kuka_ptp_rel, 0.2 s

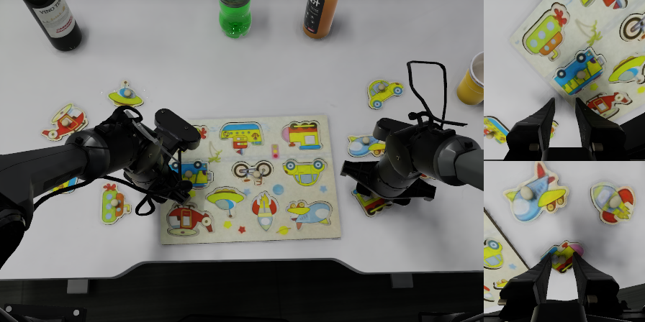R joints 21 102 -39 -2 33 39, 236 -227 16, 0 0 -100, -31 -95 0, 34. L joints -35 105 -49 2 36 2, 247 141 25, 2 -1 -100, -61 -79 -1, 33. Camera 5 1 853, 32 0 -95, 0 -100 0

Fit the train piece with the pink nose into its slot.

L: PTP_REL {A1 0.00, A2 0.19, A3 -0.17, A4 -0.04, A5 0.24, A6 0.16}
L: GRIP(34.3)
